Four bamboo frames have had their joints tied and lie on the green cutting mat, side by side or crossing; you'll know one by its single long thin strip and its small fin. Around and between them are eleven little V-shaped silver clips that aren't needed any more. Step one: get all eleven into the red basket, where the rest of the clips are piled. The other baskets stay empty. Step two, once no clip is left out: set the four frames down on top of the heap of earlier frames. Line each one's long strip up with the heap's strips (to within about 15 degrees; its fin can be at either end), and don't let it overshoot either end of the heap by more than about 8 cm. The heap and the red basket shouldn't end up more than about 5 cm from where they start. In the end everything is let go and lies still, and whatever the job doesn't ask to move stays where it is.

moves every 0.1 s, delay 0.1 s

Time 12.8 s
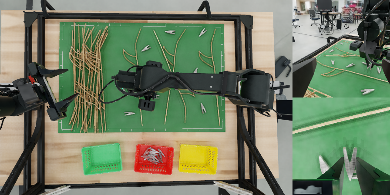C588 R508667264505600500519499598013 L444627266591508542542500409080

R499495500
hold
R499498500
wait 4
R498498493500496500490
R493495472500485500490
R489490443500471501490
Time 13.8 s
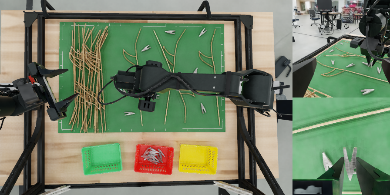C588 R507665260505600500512499599013 L444627266591508542542500409080

R491487418500458501490
R498484403500451500490
R507484397500448500490
R517485400500448500490
R525486411500454499490
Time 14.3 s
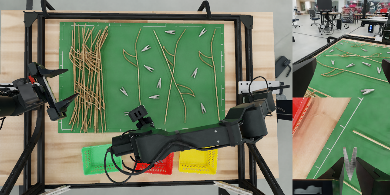C588 R509658214504600503434500575013 L444627266591508542542500409080

R525490431500464499490
R518494458500478500490
R507498484500491500490
R501500498
hold
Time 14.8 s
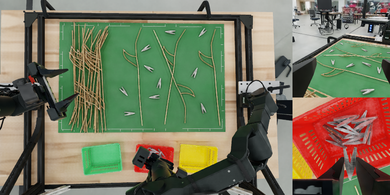C588 R516655195504600504412501548013 L444627266591508542542500409080

hold
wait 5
R500504497
R500507493
R500510493
R500512493501499500490
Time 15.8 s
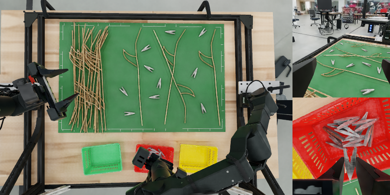C588 R516657193504600504412501548013 L444627266591508542542500409080

R500512496
R500512497
R500513499
R500513500
R500513500
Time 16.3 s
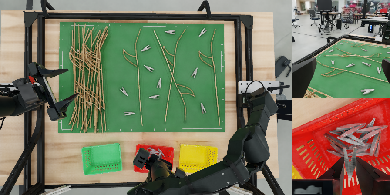C588 R517663192504600504412501547013 L444627266591508542542500409080

R499513501
R500507500500500500520
R500504500500500500520
R500501500500500500516
hold
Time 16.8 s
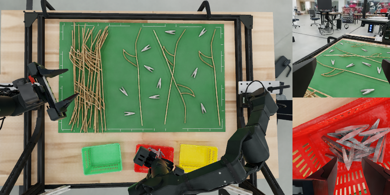C588 R517666192503600504412501547031 L444627266591508542542500409080

hold
hold
hold
R500494500
R500489500
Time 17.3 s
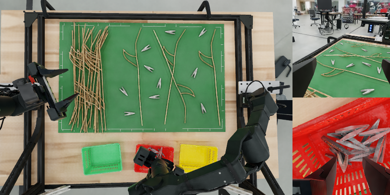C588 R516665191503600504412501547031 L444627266591508542542500409080

R499486500
R500486500
R500485500
R500486499
R499485500
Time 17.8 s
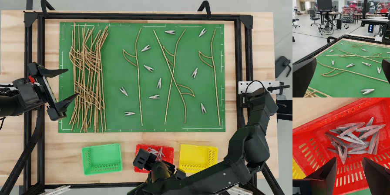C588 R516658191503600504412501547031 L444627266591508542542500409080

R500487500
R500492500
R500497500
hold
hold
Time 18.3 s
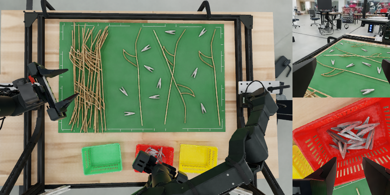C588 R516654191503600504412501547031 L444627266591508542542500409080

R497501505500501500500
R491502517500505500500
R483504533500509500500
R475504551500513500500
R471506567500518500500
R473507582500521500500
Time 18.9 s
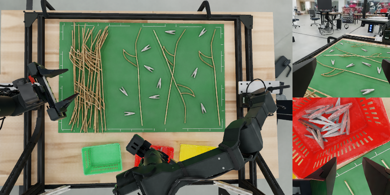C588 R507656210504600503422501563031 L444627266591508542542500409080

R477509595500523500500
R484509604500525500500
R493508611500527501500
R505510614500528500500
R517509613500528500500
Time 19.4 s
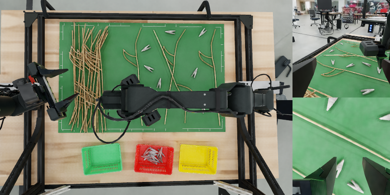C588 R501661262505600501457501590031 L444627266591508542542500409080

R527509609500527500500
R536510602500526500500
R543510591500524500500
R545509578500522500500
R543507565500519500500
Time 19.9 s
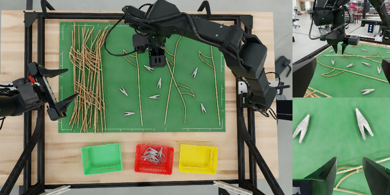C588 R518665311505600498501502600031 L444627266591508542542500409080

R539505550500515500500
R531505536500511500500
R518503520500507501500
R506501507
R500499501
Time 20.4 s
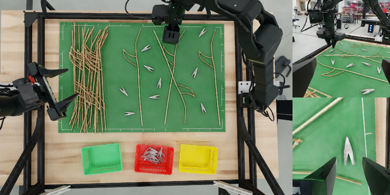C588 R531667327505600498518501598031 L444627266591508542542500409080

hold
hold
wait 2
R502504500500494500500
R505509500500489499500
R504508500500492499500
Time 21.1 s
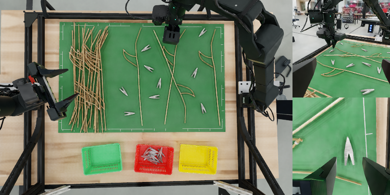C588 R532669327505600497511502599031 L444627266591508542542500409080

R503508501500497500500
R501509500500499500500
R501509500
R501508500
R501508500
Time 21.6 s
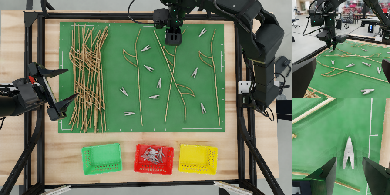C588 R532672327505600498508502600031 L444627266591508542542500409080

R501508500
R501506500
R500504500500499500469
R500502500500499500469
R501502500500500499481
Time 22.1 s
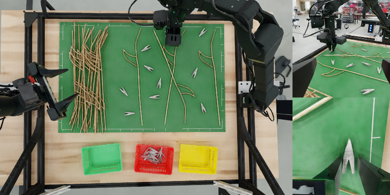C588 R532674328504600498508501600013 L444627266591508542542500409080

R501502499500500499488
R500501500500500500488
R500502499500500500488
R502496500
R500489499
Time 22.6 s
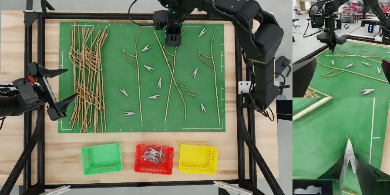C588 R532674328504600499507501600013 L444627266591508542542500409080

R499486500
R499483501
R500489500
R499495501
R499499501
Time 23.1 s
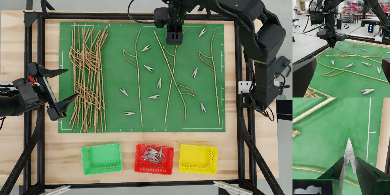C588 R533669327505600498507502600013 L444627266591508542542500409080

hold
hold
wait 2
R496499497
R487497488501497501490
R474496474501495501490
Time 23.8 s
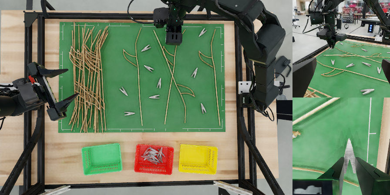C588 R531669326505600499506501600013 L444627266591508542542500409080

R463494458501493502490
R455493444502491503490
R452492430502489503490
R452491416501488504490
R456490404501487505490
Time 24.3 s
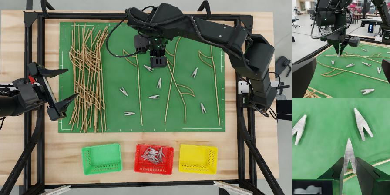C588 R510665295500600502489498599000 L444627266591508542542500409080

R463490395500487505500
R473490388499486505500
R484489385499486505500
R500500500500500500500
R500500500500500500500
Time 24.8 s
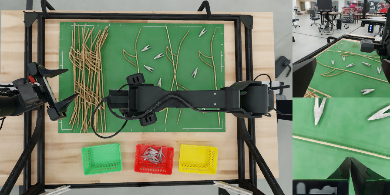C588 R498661249492600500470498595000 L444627266591508542542500409080

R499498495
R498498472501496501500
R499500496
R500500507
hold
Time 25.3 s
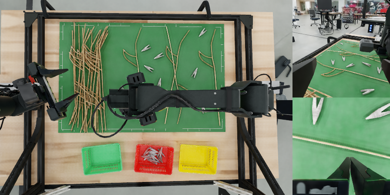C588 R498661251492600502471496596000 L444627266591508542542500409080

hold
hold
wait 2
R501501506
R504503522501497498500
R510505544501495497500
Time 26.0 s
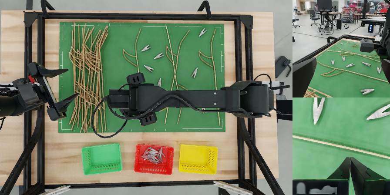C588 R499661254493600502469496595000 L444627266591508542542500409080

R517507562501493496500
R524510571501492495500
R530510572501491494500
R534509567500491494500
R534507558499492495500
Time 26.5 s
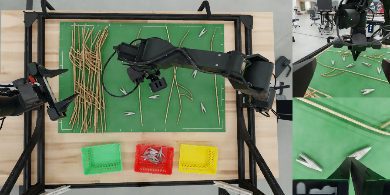C588 R511665288501600501456500590000 L444627266591508542542500409080

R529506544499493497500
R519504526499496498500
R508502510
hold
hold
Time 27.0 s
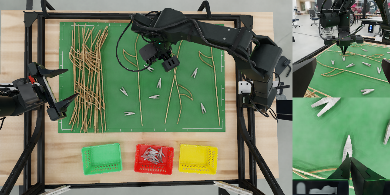C588 R519667300505600499451503587000 L444627266591508542542500409080

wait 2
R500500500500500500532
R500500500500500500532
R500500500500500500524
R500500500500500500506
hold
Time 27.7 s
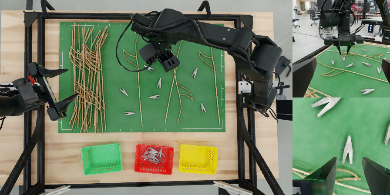C588 R519667300505600499451503587032 L444627266591508542542500409080

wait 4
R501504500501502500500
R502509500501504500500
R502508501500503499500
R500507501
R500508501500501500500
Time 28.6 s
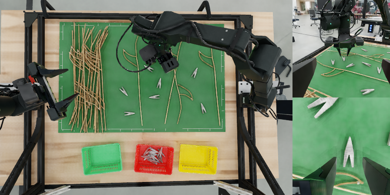C588 R519670300505600500454503589032 L444627266591508542542500409080

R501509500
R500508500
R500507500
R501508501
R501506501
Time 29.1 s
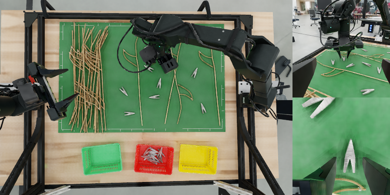C588 R519673300505600500454503589032 L444627266591508542542500409080

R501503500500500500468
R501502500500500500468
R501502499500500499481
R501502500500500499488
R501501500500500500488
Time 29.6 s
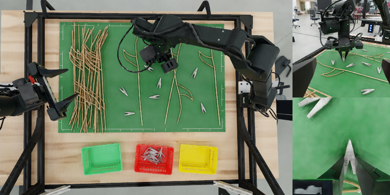C588 R519674301505600500454502589013 L444627266591508542542500409080

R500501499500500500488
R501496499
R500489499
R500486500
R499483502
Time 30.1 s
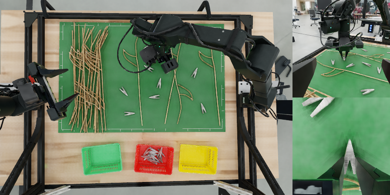C588 R520671300506600500454503589013 L444627266591508542542500409080

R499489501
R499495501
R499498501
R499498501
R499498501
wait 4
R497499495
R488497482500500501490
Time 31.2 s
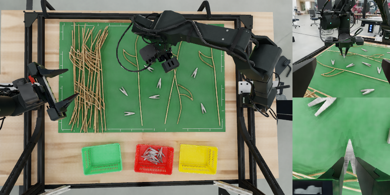C588 R519669300505600500454502589013 L444627266591508542542500409080

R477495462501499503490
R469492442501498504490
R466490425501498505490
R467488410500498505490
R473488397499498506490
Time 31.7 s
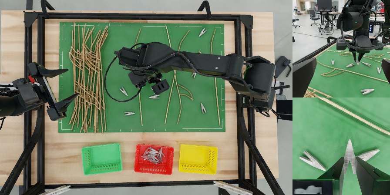C588 R505665270499600502452497588013 L444627266591508542542500409080

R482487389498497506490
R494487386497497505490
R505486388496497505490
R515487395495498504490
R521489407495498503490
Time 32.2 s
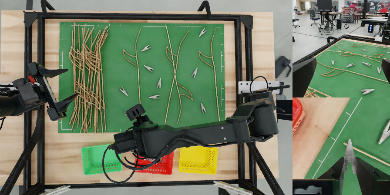C588 R504659214489599498448496585013 L444627266591508542542500409080

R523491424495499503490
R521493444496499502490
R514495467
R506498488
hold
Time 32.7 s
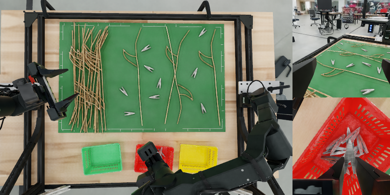C588 R512655190486599493447499585013 L444627266591508542542500409080

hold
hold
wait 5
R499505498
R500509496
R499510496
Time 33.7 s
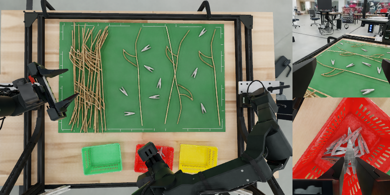C588 R512657189486599493447499585013 L444627266591508542542500409080

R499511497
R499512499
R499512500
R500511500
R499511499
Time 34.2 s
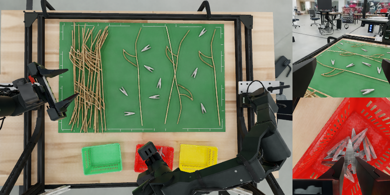C588 R512663189486599493446499584013 L444627266591508542542500409080

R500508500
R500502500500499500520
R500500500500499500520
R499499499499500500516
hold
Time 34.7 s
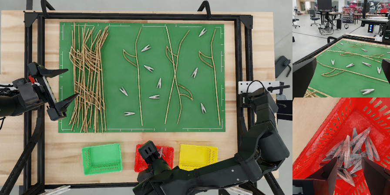C588 R512665189487599493446499584031 L444627266591508542542500409080

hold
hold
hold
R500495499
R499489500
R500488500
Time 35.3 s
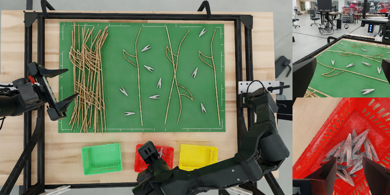C588 R512663189486599493446499584031 L444627266591508542542500409080

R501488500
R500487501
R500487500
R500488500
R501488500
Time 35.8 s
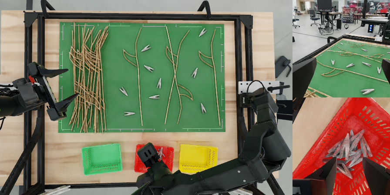C588 R511656189486599493446499584031 L444627266591508542542500409080

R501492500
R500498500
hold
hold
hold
